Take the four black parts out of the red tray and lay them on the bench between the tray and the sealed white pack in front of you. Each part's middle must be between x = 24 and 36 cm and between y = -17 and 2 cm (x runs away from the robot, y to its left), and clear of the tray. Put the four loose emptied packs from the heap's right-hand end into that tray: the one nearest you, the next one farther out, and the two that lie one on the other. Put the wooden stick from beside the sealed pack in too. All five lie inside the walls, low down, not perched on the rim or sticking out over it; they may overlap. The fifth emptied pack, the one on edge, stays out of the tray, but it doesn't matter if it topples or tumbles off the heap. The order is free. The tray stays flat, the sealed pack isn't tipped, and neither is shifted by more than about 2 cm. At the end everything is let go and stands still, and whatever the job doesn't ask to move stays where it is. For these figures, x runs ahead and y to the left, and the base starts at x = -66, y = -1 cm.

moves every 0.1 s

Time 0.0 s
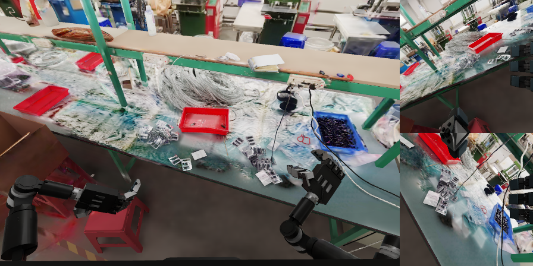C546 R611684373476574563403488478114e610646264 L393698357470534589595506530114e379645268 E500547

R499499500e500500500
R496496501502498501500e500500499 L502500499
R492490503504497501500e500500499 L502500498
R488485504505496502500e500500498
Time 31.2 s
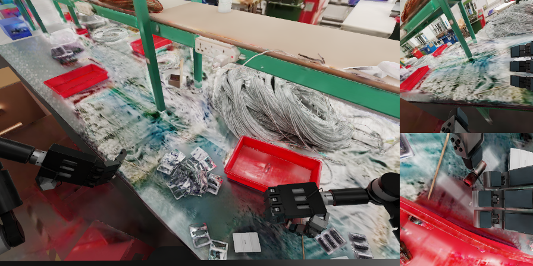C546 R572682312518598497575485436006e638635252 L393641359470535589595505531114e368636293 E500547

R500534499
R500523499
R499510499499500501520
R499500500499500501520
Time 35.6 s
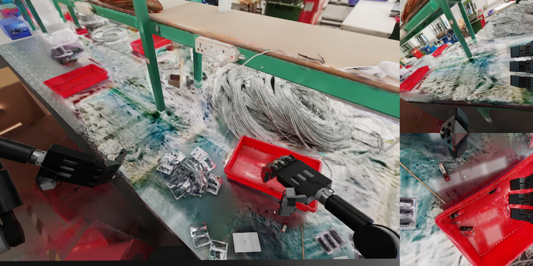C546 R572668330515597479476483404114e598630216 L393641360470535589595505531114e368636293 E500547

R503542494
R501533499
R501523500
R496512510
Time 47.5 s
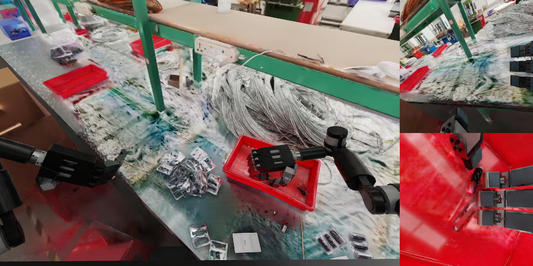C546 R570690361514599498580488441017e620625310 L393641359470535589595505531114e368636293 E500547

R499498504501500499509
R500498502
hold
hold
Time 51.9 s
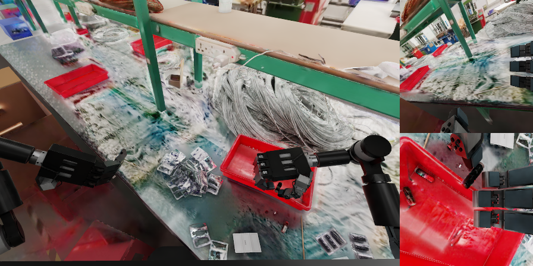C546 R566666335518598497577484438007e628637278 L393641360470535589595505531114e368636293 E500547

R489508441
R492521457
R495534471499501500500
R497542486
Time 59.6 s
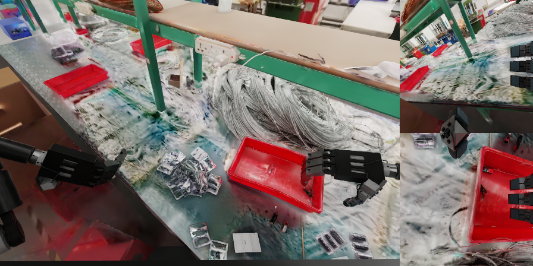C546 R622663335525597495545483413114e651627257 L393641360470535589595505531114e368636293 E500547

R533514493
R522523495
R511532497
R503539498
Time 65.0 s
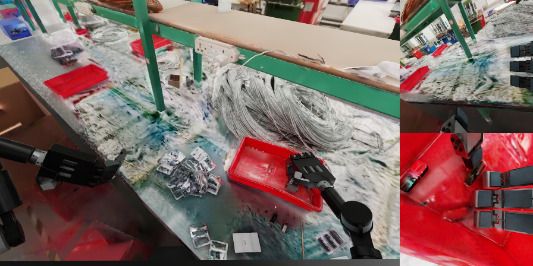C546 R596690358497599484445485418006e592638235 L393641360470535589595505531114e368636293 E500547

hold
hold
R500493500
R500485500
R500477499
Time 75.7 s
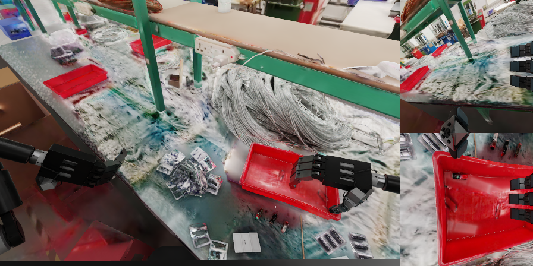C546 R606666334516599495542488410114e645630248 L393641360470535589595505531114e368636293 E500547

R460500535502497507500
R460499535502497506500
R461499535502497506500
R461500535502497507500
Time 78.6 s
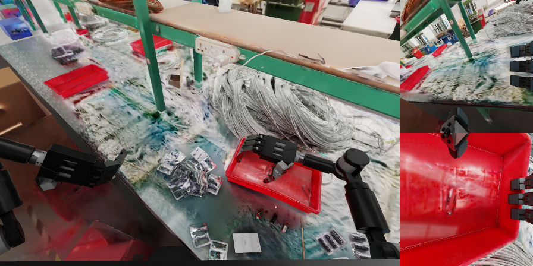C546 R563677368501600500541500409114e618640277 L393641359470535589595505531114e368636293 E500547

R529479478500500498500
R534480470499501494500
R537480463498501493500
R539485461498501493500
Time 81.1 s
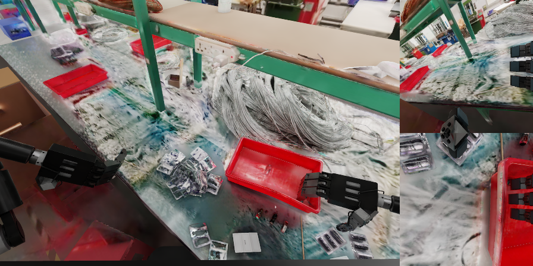C546 R616679321525597492534484407114e642628234 L393641360470535589595505531114e368636293 E500547

R500509500
R500502500
hold
hold
R495498507498500497500
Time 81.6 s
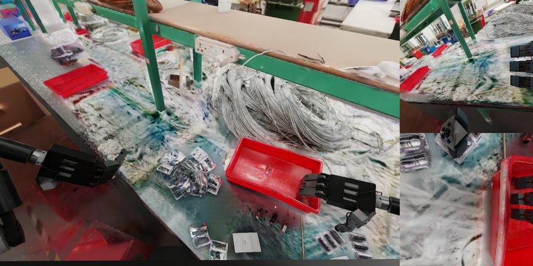C546 R615681322525596491534482407114e642629236 L393641360470535589595505530114e368636293 E500547

R491495515497500495500
R490493518496499493500
R490492519496499492500
R489491521496500491500
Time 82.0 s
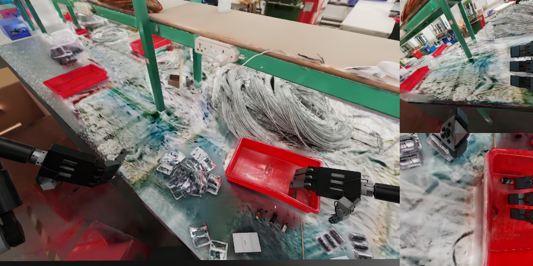C546 R610678328534592483532472410114e644630243 L393641360470535589595505531114e368636293 E500547

R488490522495500490500
R489490521496499490500
R490491520497499491500
R491495519499500495500
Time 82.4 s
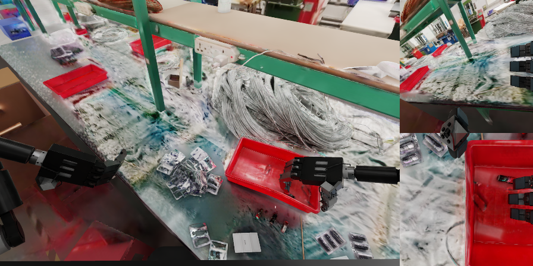C546 R605674336546586478528463412114e646631256 L393641359470535589595505531114e368636293 E500547

R491498519
R492500517
R493501516501500501500
R492505518503500505500
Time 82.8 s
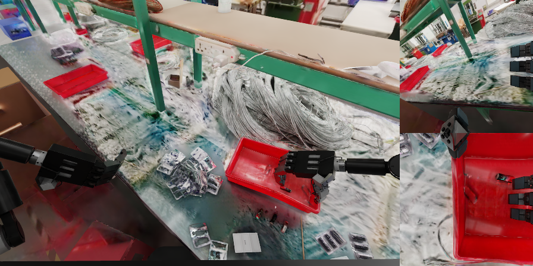C546 R602675344545587479529464411114e643633263 L393641360470535589595505531114e368636293 E500547

R492509520505500509500
R493508515505500509500
R494507511504500507500
R495496507502501504500
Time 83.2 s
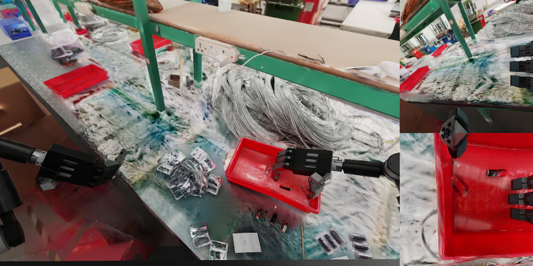C546 R600678349536592485532473409114e640635263 L393641360470535589595505531114e368636293 E500547

R496484503500503502500
R493483505502508502489
R489485507504512503489
R485490510506517504488
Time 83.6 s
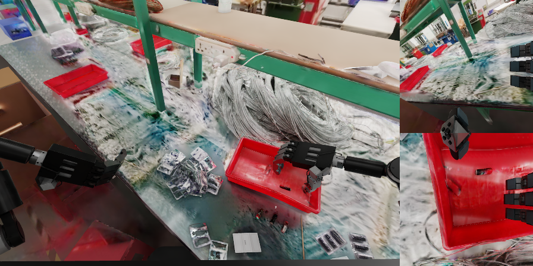C546 R596671353530594485519478404096e635636259 L393641360470535589595505531114e368636293 E500547

R481494511507521504485
R480498512506523505487
R479501513506523506484
R479503512507522506489
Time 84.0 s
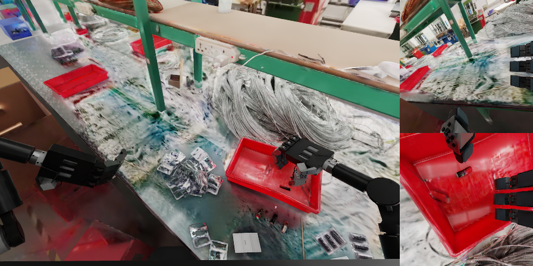C546 R588670358517597486488488401066e615641247 L393641360470535589595505531114e368636293 E500547

R479506510506521505485
R482509508505518505494
R486512507504514504491
R493514505502508502500
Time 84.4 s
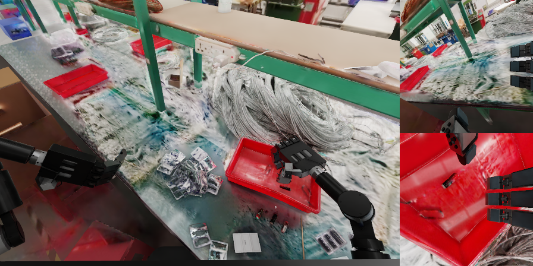C546 R581674362509599490465494406051e596640239 L393641360470535589595505531114e368636293 E500547

R496515502501504501500
R498509500
hold
hold
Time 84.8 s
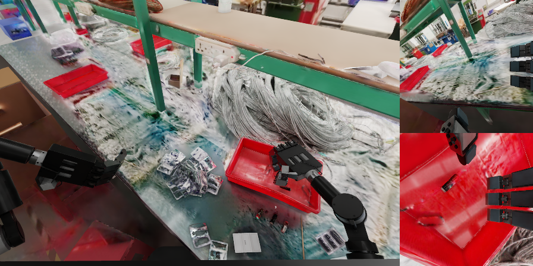C546 R580677362509599490463494407051e594639237 L393641360470535589595505531114e368636293 E500547

hold
R505500495499504501496
R511502490498508502500
R514503486497511502496
R515503484496513502495
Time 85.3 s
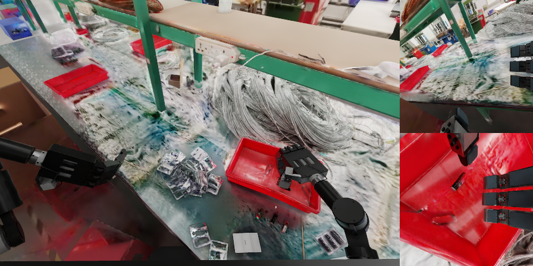C546 R584678357504599486452490413040e588637233 L393641360470535589595505531114e368636293 E500547

R511507488497509501500
R505510492498505501500
R503515497
R500519499
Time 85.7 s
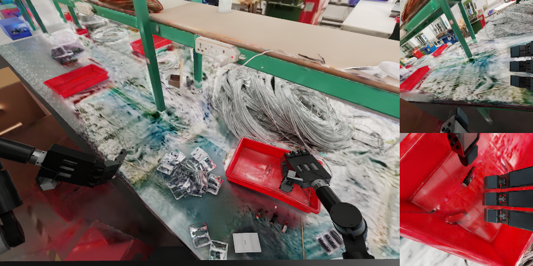C546 R587683355502599484446488417040e584635231 L393641360470535589595505531114e368636293 E500547

R500519499
R501517500
R500509500
R500502500
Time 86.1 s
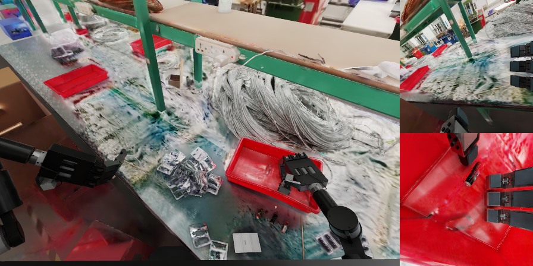C546 R587687355502599484446488417040e589636230 L393641360470535589595505531114e368636293 E500547

hold
hold
hold
R500506500499500502485
R500511500498501504485
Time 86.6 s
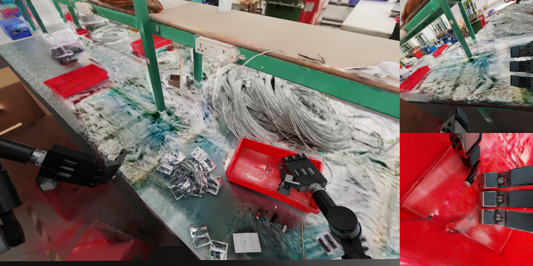C546 R587689355500599483446486417023e589636230 L393641360470535589595505531114e368636293 E500547

R500508500498501503493
R500503500499500502491
R501502500499500500494
R501502500499500499493
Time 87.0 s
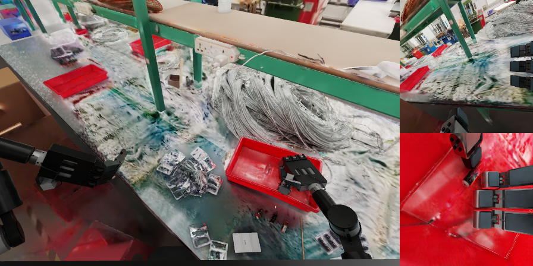C546 R586690355496598482446483418006e589636232 L393641360470535589595505531114e368636293 E500547

R502501500500500499505
hold
hold
hold
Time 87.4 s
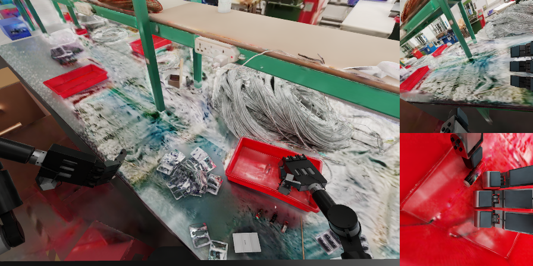C546 R586690355496598482446483418007e588636232 L393641360470535589595505531114e368636293 E500547

R501493499
R501485499
R500477499
R499468500
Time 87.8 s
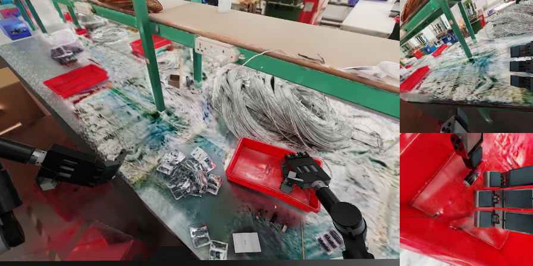C546 R587683354497598481446483418007e583635232 L393641360470535589595505531114e368636293 E500547

R499466501
R500468501e489498505
R500477500e497500503
R501484500
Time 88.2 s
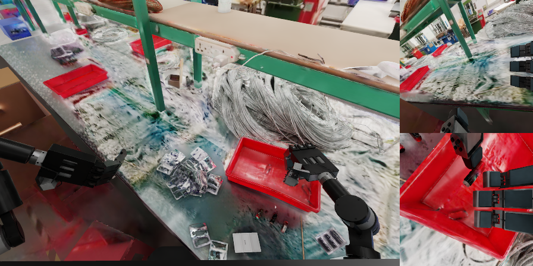C546 R587671355497598481445483418007e578634234 L393641360470535589595505531114e368636293 E500547

R501492500
hold
hold
hold
R495500497500495500500
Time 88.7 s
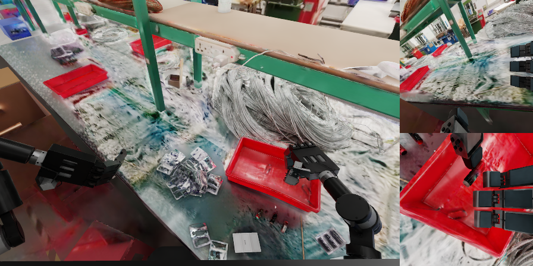C546 R587670354498598481447483417007e579634234 L393641360470535589595505531114e368636293 E500547

R489500493500490500500
R483501489500486500500
R479501487500482500500
R476500484500478500500e556508496
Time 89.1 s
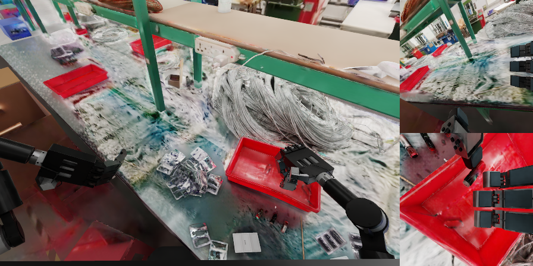C546 R579670350502598481467482407007e593637233 L393641360470535589595505531114e368636293 E500547

R473500482501476500500e560506502
R473501481501474499500
R471500481500474500500
R471499481500475501500
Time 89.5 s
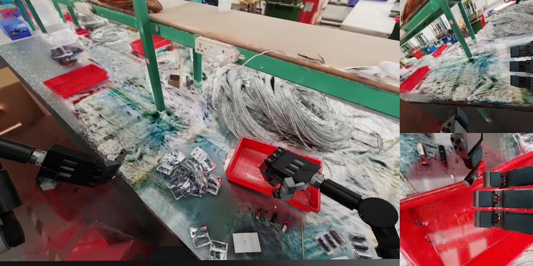C546 R566670341509598484504483401007e615639237 L393641360470535589595505531114e368636293 E500547

R471500481500475500500
R470499481501474500500
R471499481501474500500
R470499480500474501500
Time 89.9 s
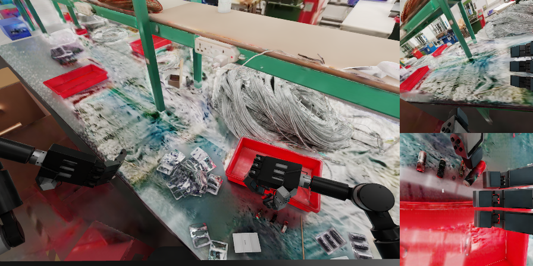C546 R553670333514598489542484410007e625640250 L393641360470535589595505531114e368636293 E500547

R470499481500475500500
R472504483500477500500
R475508485500478500500
R481516487500483501500
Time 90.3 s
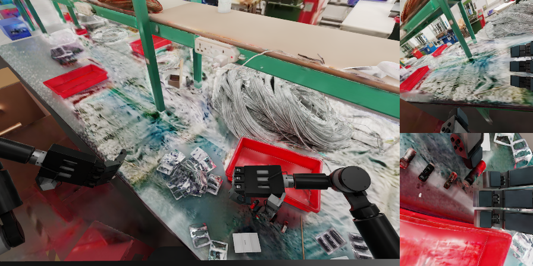C546 R542673326517598495569484429007e623642264 L393641359470535589595505531114e368636293 E500547

R486525491500488500500
R491531496500494500500
R497536499
R500530498
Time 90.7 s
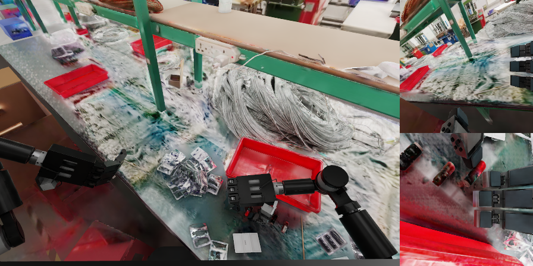C546 R540687324518598497575485435007e620642266 L393641359470535589595505531114e368636293 E500547

R500521498
R499509500499500500519
R499501500499500500519
R500500500500500500505
